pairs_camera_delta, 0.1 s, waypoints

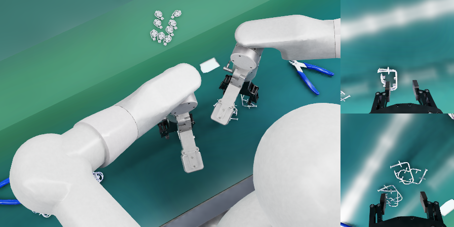R 178 -49 1272, 3 38 93, -91 -38 18, 62. L 15 46 1239, 0 37 93, -95 29 -11, 42. Camera 1221, 0 -37 -93

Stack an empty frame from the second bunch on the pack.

R: position x=-13 y=+6 z=+9 rotation rx=+1.1 ry=+3.9 rz=+6.8 grip=+1 | L: position x=-44 y=+14 z=-28 rotation rx=+0.1 ry=-0.1 rz=+0.1 grip=+1
